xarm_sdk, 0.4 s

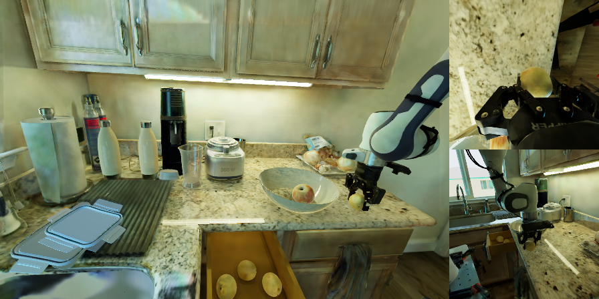R 425 -41 48, -2 0 -100, -96 27 2, 59. Camera 89 679 439, 86 -39 -32, -40 -92 5
arm.set_servo_cartesian([425.0, -41.2, 48.1, 178.9, 0.0, -105.6])
arm.set_gripper_position(595)

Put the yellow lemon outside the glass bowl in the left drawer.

arm.set_servo_cartesian([419.5, 17.5, 163.3, 180.1, 0.2, -125.6])
arm.set_gripper_position(190)
